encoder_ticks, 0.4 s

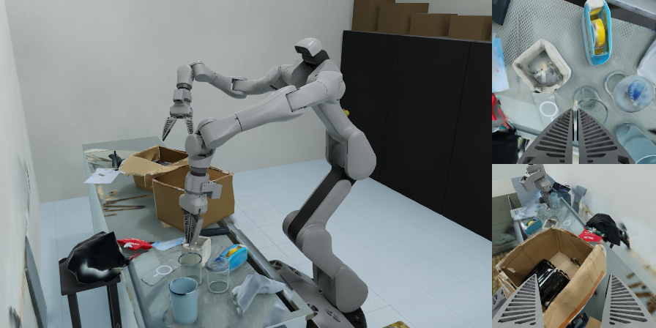R joints -18 -67 -14 -113 27 -57 71, 539 -200 323, 29 60 -74, 91 -42 0, 118. L joints -45 42 119 -52 25 -52 -43, 631 365 133, 16 5 -99, -35 94 -2, 6. Base. Camera 920 1648 885, -33 -88 -34, -93 36 0
1843,1288,1890,760,2357,1403,2859,118,1541,2530,3397,1457,2333,1455,1558,6,0,0,2048

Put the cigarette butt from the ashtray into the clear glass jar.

1843,1288,1890,760,2357,1403,2859,119,1544,2580,3384,1435,2402,1461,1603,4,0,0,2048
